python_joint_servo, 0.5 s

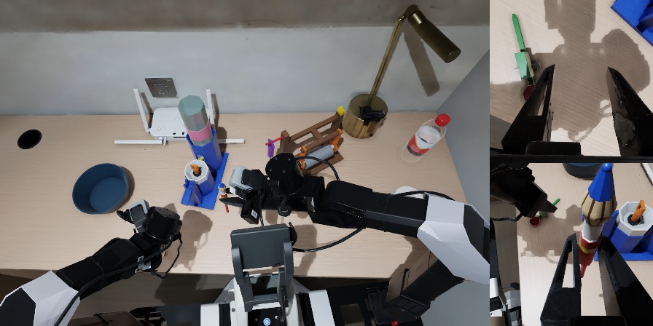R joints 59 94 -73 2 8 -11, 237 58 266, 29 86 -42, 95 -32 0, 13. L joints -36 77 -37 18 31 -51, 234 242 105, 56 9 -82, 32 -94 11, 35. Camera 1 15 851, 47 -1 -88, -12 -99 -5
right.servo_j([1.023, 1.643, -1.282, 0.042, 0.134, -0.198])
right.gripper.move(0.013)
left.servo_j([-0.626, 1.340, -0.648, 0.307, 0.540, -0.892])
left.gripper.move(0.035)

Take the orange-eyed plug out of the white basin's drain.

right.gripper.move(0.000)
left.servo_j([-0.533, 1.480, -0.999, 0.220, 0.281, -0.340])
left.gripper.move(0.042)
